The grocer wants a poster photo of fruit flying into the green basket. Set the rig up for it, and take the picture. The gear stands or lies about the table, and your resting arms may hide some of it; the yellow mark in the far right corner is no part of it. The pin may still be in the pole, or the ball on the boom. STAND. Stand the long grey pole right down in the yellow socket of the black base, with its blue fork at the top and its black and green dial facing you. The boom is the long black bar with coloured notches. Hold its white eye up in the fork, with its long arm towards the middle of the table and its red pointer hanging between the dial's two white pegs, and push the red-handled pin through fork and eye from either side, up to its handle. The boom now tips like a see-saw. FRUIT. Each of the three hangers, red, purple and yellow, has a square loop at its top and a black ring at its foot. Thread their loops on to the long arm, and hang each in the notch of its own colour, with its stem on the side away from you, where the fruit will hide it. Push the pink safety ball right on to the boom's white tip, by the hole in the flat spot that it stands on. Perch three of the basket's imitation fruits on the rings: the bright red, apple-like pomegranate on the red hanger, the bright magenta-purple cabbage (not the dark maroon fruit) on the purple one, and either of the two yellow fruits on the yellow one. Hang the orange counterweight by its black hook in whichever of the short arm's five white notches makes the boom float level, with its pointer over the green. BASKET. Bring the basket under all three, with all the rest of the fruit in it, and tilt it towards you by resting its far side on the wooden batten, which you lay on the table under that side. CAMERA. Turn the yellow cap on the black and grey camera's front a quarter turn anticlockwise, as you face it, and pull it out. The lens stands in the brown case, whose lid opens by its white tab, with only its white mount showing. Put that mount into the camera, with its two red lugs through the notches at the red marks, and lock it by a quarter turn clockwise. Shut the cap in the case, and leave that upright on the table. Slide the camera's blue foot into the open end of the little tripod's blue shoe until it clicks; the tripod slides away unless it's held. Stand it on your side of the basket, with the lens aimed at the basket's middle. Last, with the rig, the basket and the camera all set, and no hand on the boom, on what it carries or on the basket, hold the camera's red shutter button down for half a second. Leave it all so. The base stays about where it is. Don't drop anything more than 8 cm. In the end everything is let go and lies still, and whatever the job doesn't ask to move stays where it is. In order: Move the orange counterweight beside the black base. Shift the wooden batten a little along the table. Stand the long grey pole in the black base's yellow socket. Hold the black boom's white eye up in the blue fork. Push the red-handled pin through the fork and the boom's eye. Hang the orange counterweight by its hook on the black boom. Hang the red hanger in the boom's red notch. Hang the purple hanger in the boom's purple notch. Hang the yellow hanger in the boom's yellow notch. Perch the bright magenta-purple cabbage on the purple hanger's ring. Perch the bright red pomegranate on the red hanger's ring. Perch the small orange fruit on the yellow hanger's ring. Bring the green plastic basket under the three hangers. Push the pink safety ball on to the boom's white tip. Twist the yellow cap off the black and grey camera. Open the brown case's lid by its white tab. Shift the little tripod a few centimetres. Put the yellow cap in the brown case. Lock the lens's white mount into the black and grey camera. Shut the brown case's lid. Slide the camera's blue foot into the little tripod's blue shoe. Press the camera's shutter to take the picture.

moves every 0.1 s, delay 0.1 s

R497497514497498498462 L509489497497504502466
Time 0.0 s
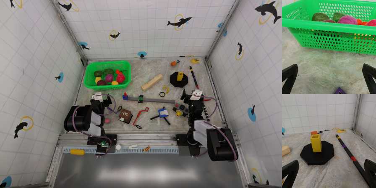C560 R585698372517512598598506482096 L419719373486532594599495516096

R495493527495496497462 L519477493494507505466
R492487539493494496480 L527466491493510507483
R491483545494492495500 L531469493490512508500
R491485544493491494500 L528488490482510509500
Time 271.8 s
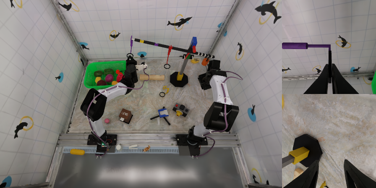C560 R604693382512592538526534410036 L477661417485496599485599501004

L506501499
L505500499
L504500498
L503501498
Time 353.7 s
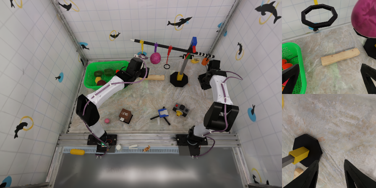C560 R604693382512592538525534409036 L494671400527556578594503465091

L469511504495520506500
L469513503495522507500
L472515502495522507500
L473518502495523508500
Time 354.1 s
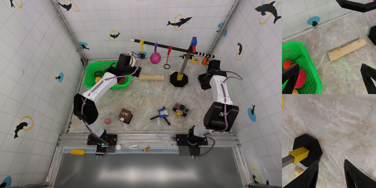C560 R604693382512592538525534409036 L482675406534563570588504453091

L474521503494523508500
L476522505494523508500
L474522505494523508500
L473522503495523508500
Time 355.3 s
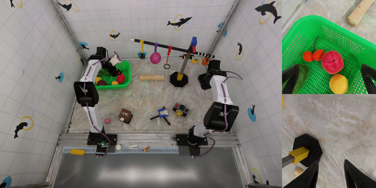C560 R604693382512592538525534409036 L447696419544582537555508417091

L493515487493515501500
L496513487494513500500
L496513489494512499500
L495515488493510499500
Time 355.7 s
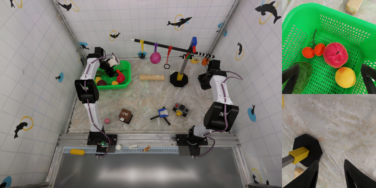C560 R604693382512592538525534409036 L442700420545585529544507411091

L496513488493509499500
L499510488494508498500
L500508488495507498500
L500508488495507498500
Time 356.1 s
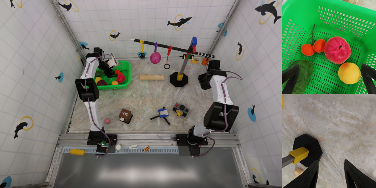C560 R604693382512592538525534409036 L440703421545586525540505409091

L499509489494507498500
L499510490494506498500
L501509489494505498500
L503506487495504497500
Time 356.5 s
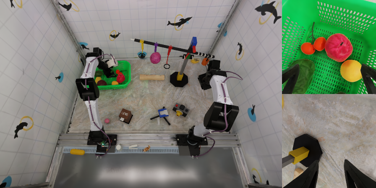C560 R604693382512592538525534409036 L438705421545587522537505407091

L504504488495504497500
L504503489496503497500
L504503489496503497500
L504503489496502497500
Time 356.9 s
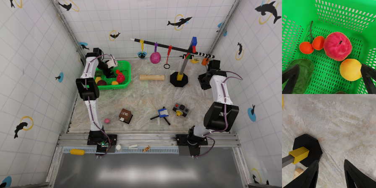C560 R604693382512592538525534409036 L438705421545587521535504407091

L504503490496502497500
L503504492496501498500
L502504493497501499500
L501504496
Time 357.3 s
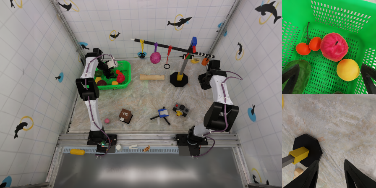C560 R604693382512592538525534409036 L439705419547586519534502406091

L501503497
hold
hold
hold
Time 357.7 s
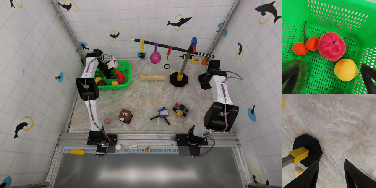C560 R604693382512592538525534409036 L439705418547586517534500406091

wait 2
L504500500498493503500
L508500498496486506500
L510498499495480509500
L511489504498476511500
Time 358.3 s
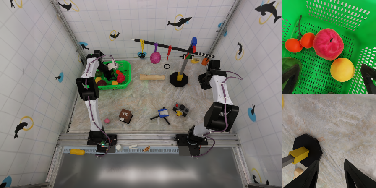C560 R604693382512592538525534409036 L440710416545588513539493408091

L511478508502475513500
L507473509503473513500
L504473510503472513500
L503476510503472513500
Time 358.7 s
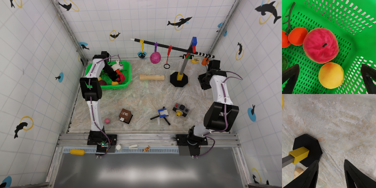C560 R604693382512592538525534409036 L445712413533594511557489418091

L501478510504476511500
L501477511506481510500
L500483514507486507500
L500491516508490506500
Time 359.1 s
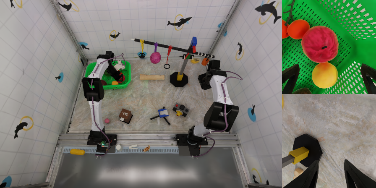C560 R604693382512592538525534409036 L447713413523597511572491431091

L502502519509493504500
L504511519508496504500
L505513518508497504500
L505513519508497503500
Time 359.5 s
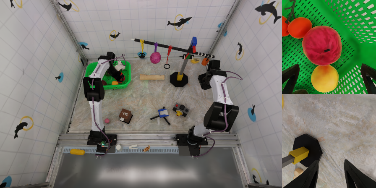C560 R604693382512592538525534409036 L447716414520597513575493434091

L505515518507497503500
L504515517506497503500
L504513516505498503500
L504512515505498503500
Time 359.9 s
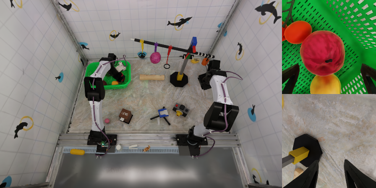C560 R604693382512592538525534409036 L448720415520597515575494435091

L504511514505498504500
L504510513505498504500
L503510513505498503500
L503509512504498503500
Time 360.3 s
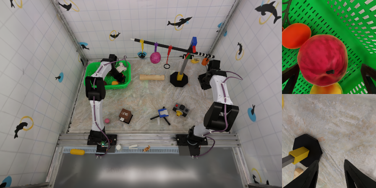C560 R604693382512592538525534409036 L449723416520597515575495434091

L502508512504498503500
L502506511504498503500
L502503511505498503500
L502501511505498503500
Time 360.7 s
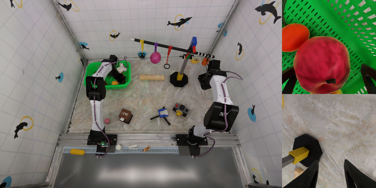C560 R604693382512592538525534409036 L449725417520597515575495434091

L502501510504498503500
L502500511505498503500
L502500511505498503500
L501500509504498503500
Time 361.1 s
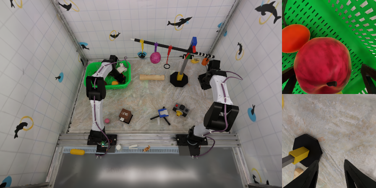C560 R604693382512592538525534409036 L449725417520597516575496434091

L501500506502498502500
L499500504
L499500502
L499498502
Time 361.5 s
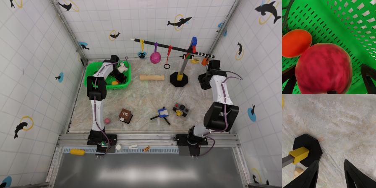C560 R604693382512592538525534409036 L450726418518597518576498436091

L500496503
L500496503
L500496502
L500497502
L500498501
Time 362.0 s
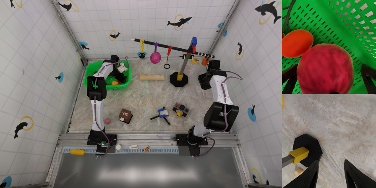C560 R604693382512592538525534409036 L450725419517597519577499436091

L500498501
hold
hold
L499501499500500500495
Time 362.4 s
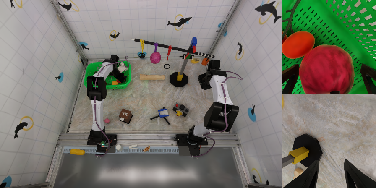C560 R604693382512592538525534409036 L450725419517597520577499436091

L499501499500500500495
L499501498500500500492
L499501499500500500492
L499501499500500500492
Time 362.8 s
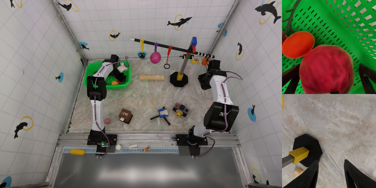C560 R604693382512592538525534409036 L450725419517597520577499436083

L499501499500500500492
L499501499500500500492
L499501498500500500492
L499501498500500500492
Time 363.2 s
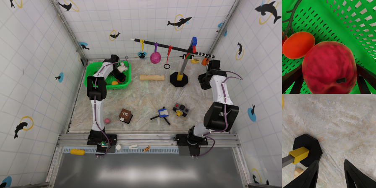C560 R604693382512592538525534409036 L450725419517596520577499436071

L500499498500501500492
L500498498499501500492
L500498498500501500495
L500498498500500500495
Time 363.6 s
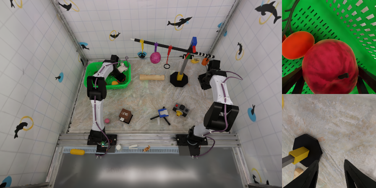C560 R604693382512592538525534409036 L450725419517596520577499436068

L500499498499500500506
L500498498
L500498498
L500498499
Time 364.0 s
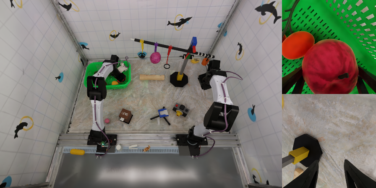C560 R604693382512592538525534409036 L450725419517596520577499436068

hold
hold
L501498500
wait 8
L500499502
